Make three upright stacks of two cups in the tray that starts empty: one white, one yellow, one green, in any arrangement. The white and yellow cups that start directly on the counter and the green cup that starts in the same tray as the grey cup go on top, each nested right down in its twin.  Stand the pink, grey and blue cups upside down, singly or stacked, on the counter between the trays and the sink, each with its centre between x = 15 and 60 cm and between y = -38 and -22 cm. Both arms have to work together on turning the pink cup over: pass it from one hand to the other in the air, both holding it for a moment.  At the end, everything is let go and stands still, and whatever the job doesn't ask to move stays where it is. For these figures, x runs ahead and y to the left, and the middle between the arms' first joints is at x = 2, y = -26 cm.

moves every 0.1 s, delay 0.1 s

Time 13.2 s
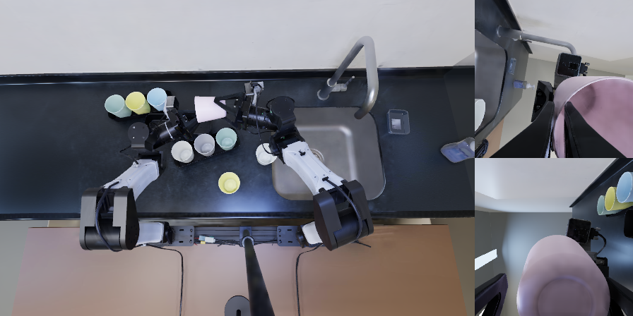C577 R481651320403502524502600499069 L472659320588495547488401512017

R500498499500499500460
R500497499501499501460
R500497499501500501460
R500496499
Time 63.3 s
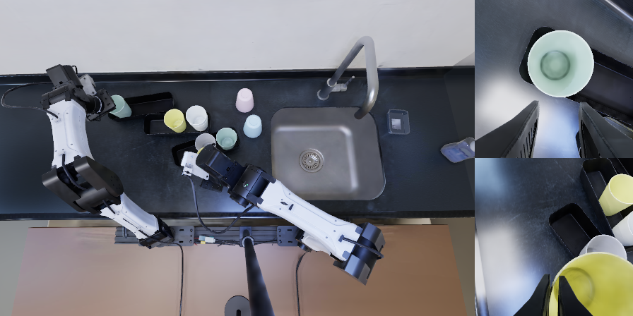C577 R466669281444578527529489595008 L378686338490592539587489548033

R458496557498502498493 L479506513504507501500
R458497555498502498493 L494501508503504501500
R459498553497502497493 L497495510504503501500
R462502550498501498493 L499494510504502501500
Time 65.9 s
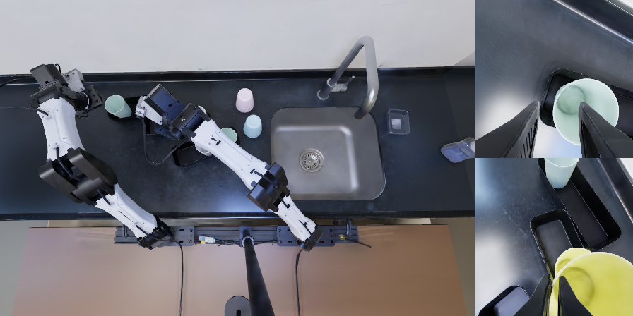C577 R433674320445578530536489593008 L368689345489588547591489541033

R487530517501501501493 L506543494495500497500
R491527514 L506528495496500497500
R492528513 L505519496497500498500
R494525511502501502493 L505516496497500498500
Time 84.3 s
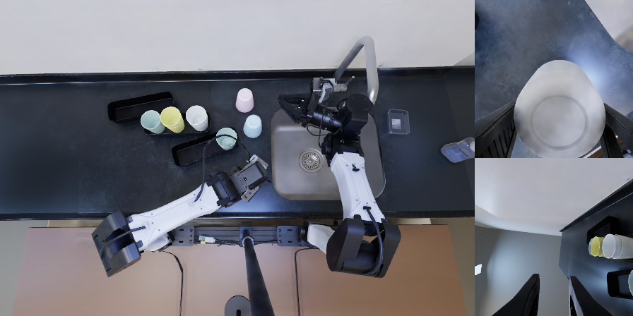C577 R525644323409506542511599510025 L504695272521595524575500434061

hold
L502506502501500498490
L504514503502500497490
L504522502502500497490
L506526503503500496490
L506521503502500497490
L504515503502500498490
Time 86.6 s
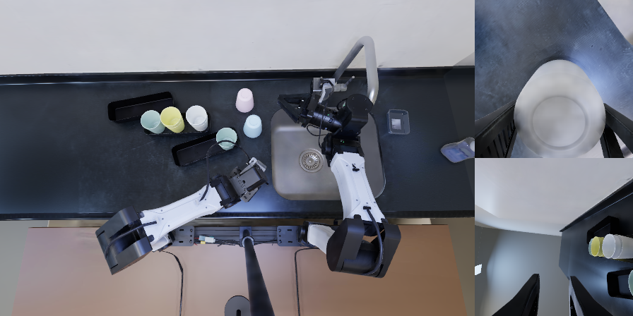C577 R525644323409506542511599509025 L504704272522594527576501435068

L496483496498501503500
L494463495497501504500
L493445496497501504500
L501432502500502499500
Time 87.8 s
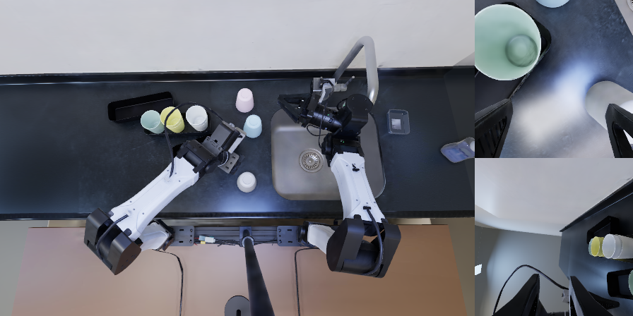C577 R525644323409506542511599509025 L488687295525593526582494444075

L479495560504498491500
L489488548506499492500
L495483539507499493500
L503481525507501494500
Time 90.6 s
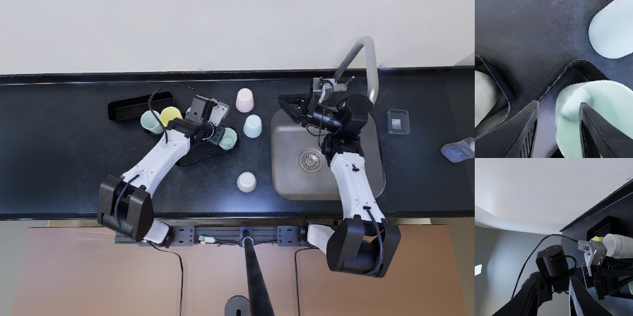C577 R525644323409506542511599509025 L480697320532589533585489449033

L497513492497500501500
L497513491497500502500
L497513491497500502500
L497511492497500502500
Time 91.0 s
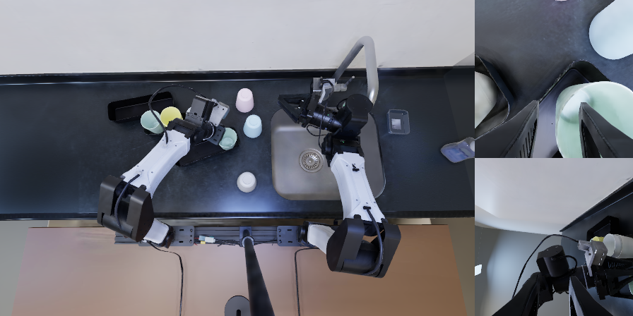C577 R525644323409506542511599509025 L480698319532589533585489449033

L498506496
L499503498
L499502499
L499502499
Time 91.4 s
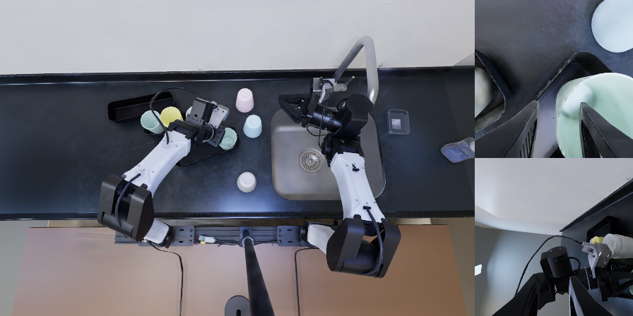C577 R525644323409506542511599509025 L479700318531590531585488449033

L499501499
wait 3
L499500500500499500467
L499500500500499500467
L500499500500500500487
hold
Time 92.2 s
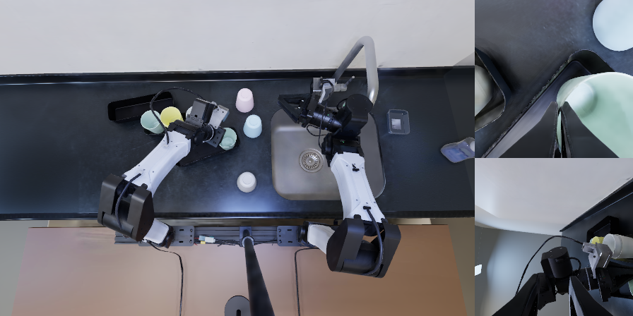C577 R525644323409506542511599509025 L479700318531590531585488449005

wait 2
L499491497499500500496
L497482494497500501496
L496468489495500502496
L495453486494500503496
L496438488496500502496
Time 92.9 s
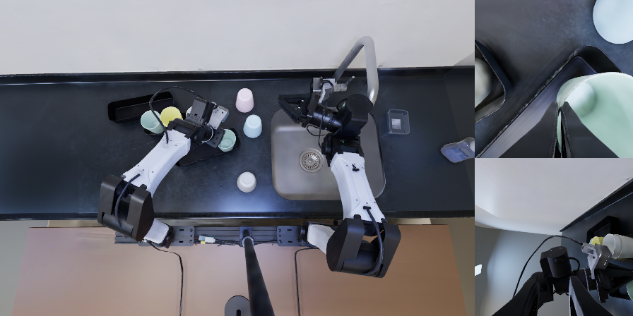C577 R525644323409506542511599509025 L478699316529592527585488449005

L496430488497501501496
L490421489499503499496
L483416489499505499496
L465423496502506497496
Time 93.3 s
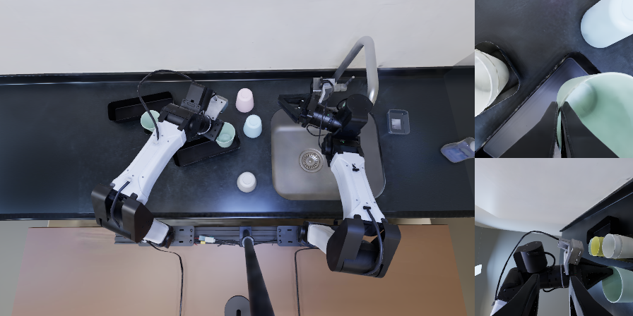C577 R525644323409506542511599509025 L478681317528593525585489449005

L449433502503506496496
L433458505503506496496
L430473507503507496496
L430488506502508496496
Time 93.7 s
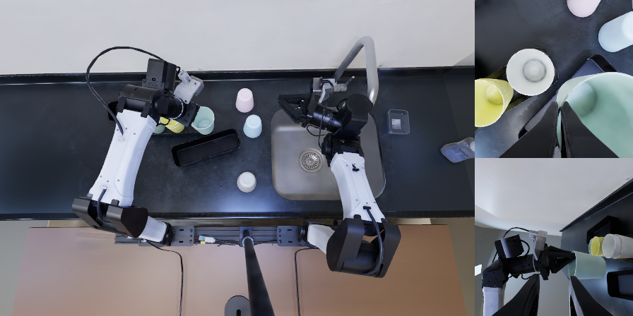C577 R525644323409506542511599509025 L459665323528591530586490450005

L432495507501508496496
L433501511501508497496
L433504513500507497496
L438505514502505497496
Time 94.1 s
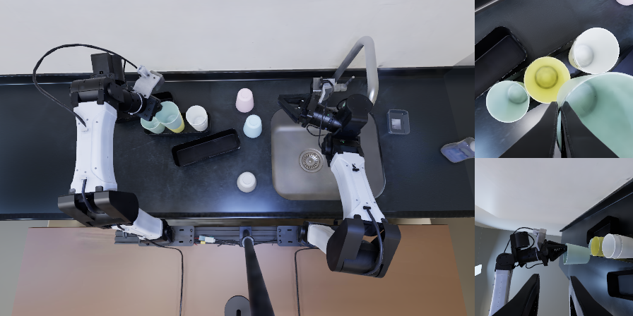C577 R525644323409506542511599509025 L431666327528591531586491451005

L442507515503503496496
L465510507501502496496
L485511503500502495496
L502504499501503495496
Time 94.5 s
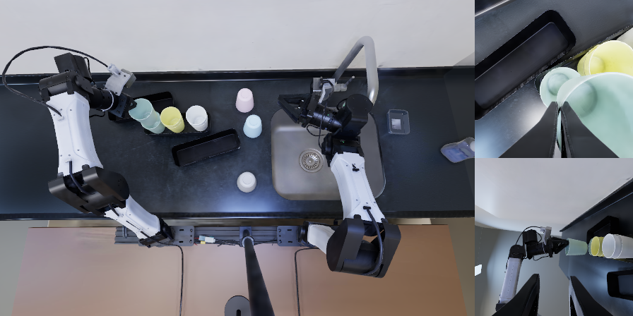C577 R525644323409506542511599509025 L410672332526591532588491453005

L509498499501503495496
L509498499501503495496
L509495500502503496496
L509495500502502496496
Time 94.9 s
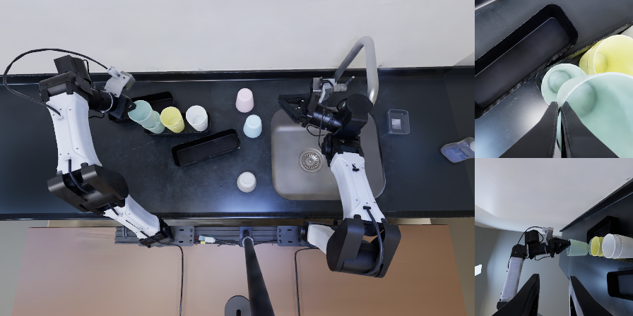C577 R525644323409506542511599509025 L409673331527591531588491453005

L509495500501502496496
L507496500501502496496
L505496500501501497496
L503496499
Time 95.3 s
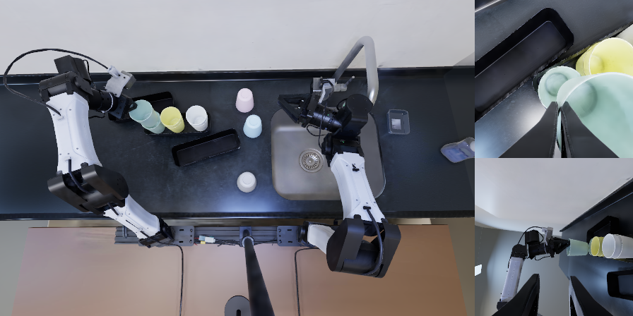C577 R525644323409506542511599509025 L411673332530590532587489451005

L502497499
L501498499
L500498500
L499498500
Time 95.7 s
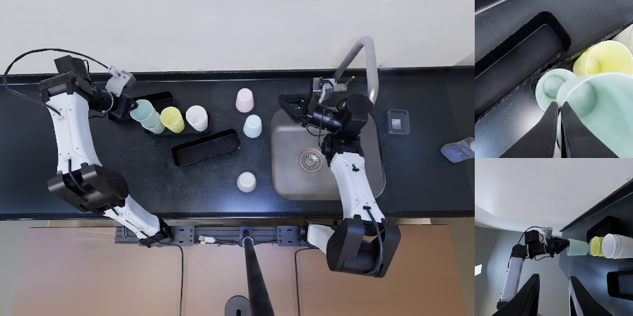C577 R525644323409506542511599509025 L411672332531590532586488451005

L499498500
L499498500
L500498500
L500498500
L499498500
L499498500
L499498500
L493503507500500502496
L486508515
L483523520501500503496
L484543520501501503496
L488554511
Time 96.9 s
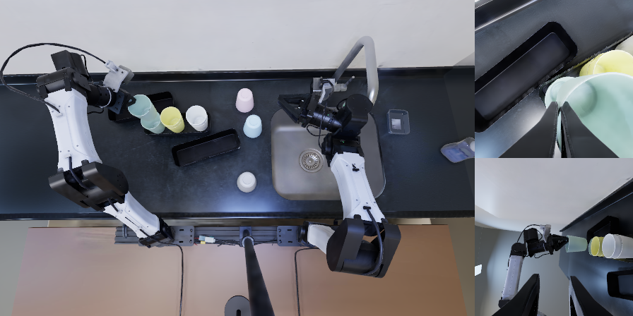C577 R525644323409506542511599509025 L410672336530589535586490450005

L490558507499500502496
L491553503
L492546502499499502496
L493538500498499502496
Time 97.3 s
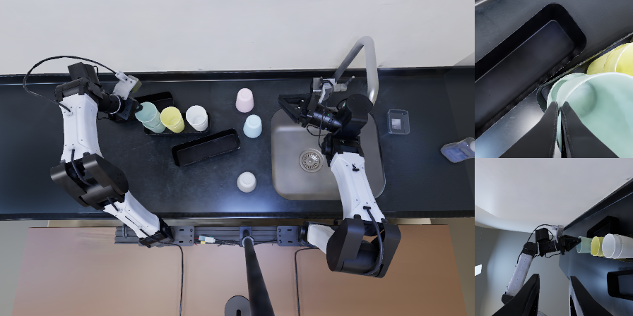C577 R525644323409506542511599509025 L410686336531590532586488450005

L493530499498499502496
L494524498
L494522498497499501496
L494518498
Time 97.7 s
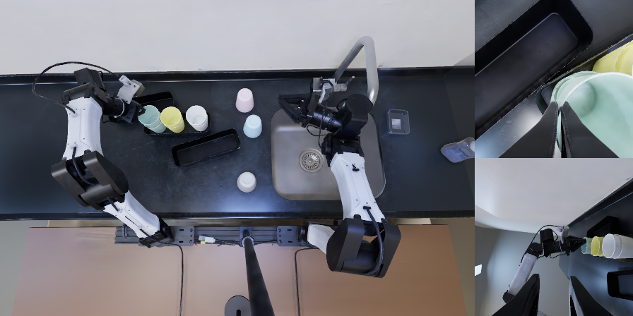C577 R525644323409506542511599509025 L410691336531590532586488450005

L494517498
L494517498
L494517498
L495516498
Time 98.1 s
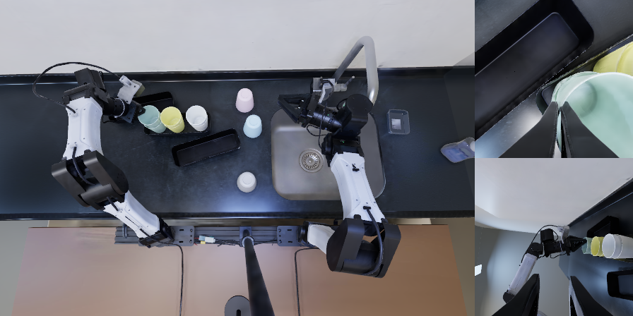C577 R525644323409506542511599509025 L409691336531590532586488450005

L496513498
L498506499
hold
hold
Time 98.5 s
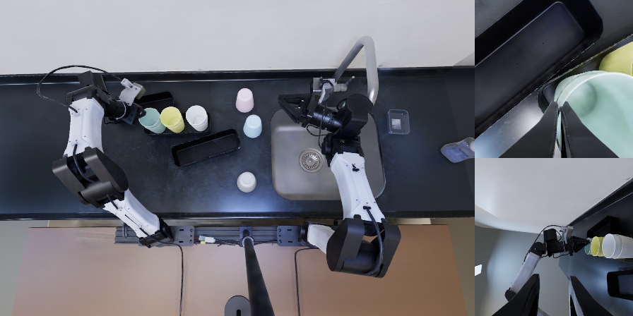C577 R525644323409506542511599509025 L408695335530591530586487451005

hold
L499499499500500501522
L499499499500500501522
L501492497499500500516
L502484495498500499500
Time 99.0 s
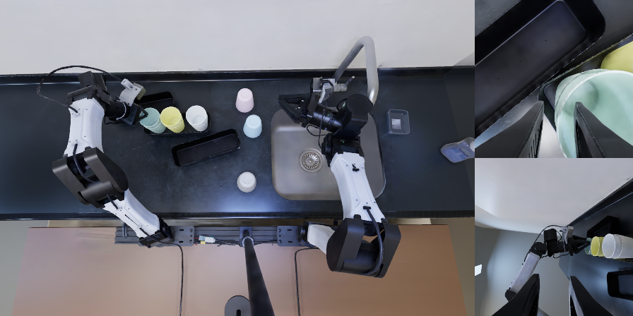C577 R525644323409506542511599509025 L408696335529591529586488451025

L505468488
L506451482498501498500
L507444475500501499500
L508438470503501500500
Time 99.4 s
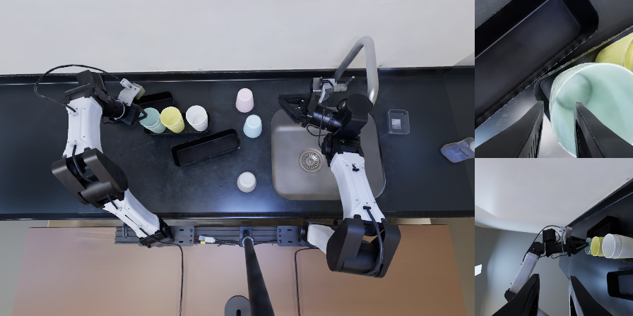C577 R525644323409506542511599509025 L408693333530592526586486451025

L509445471504500501500
L509458476504500500500
L509477481
L507489486
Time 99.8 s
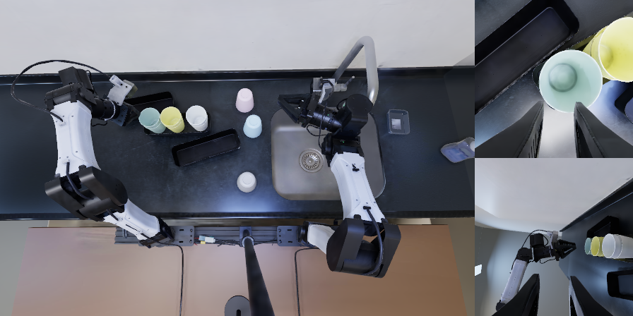C577 R525644323409506542511599509025 L409679327528591531587490451025

L507490489
L507488491
L506488492
L507488492
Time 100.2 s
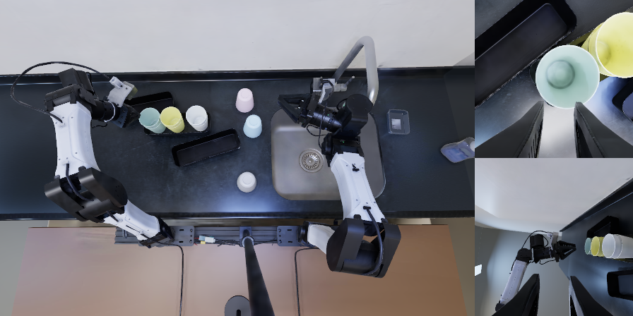C577 R525644323409506542511599509025 L409679327528591530587489451025

L506488493
L505489495
L504492498
L503496500
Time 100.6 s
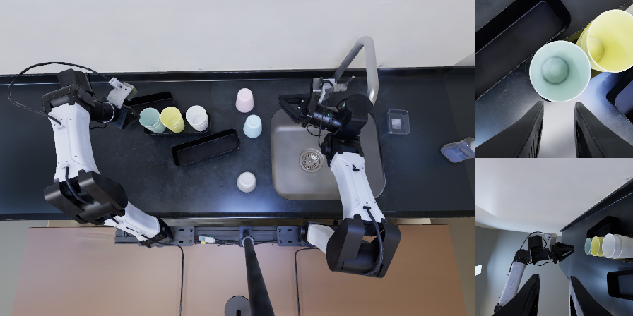C577 R525644323409506542511599509025 L410677325529591530586489451025

L501500502
L501501502
L500501502
L500501502
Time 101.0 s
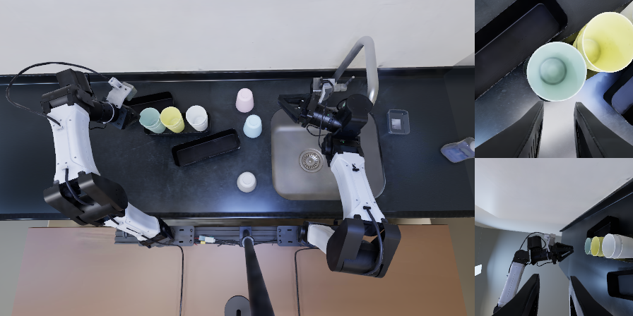C577 R525644323409506542511599509025 L410676324530591530586488451025

L500501502
L499501502
L499501502
L499501502
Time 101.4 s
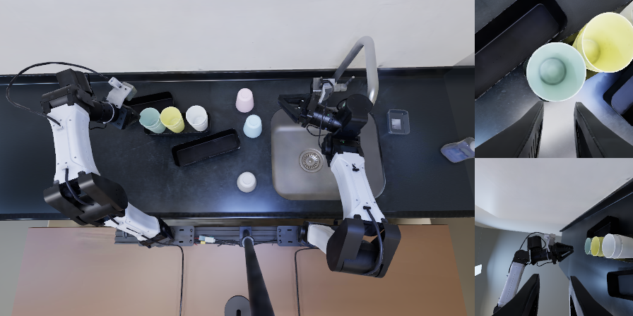C577 R525644323409506542511599509025 L410676324530591530586488451025

L499501502
hold
hold
hold
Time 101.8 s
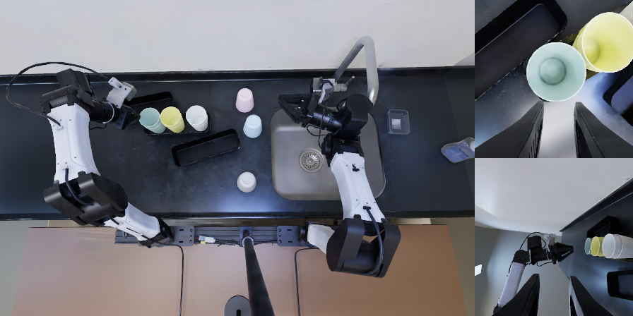C577 R525644323409506542511599509025 L410676324530591530586488451025

hold
hold
hold
hold
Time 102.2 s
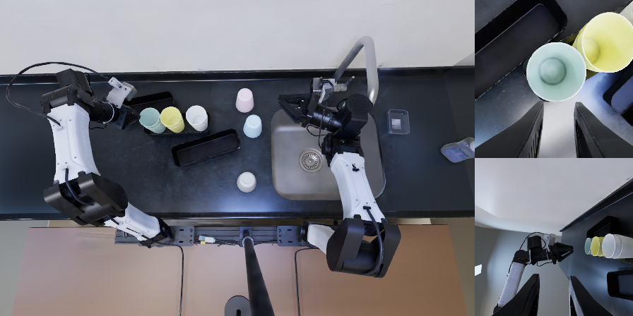C577 R525644323409506542511599509025 L410676324530591530586488451025

done
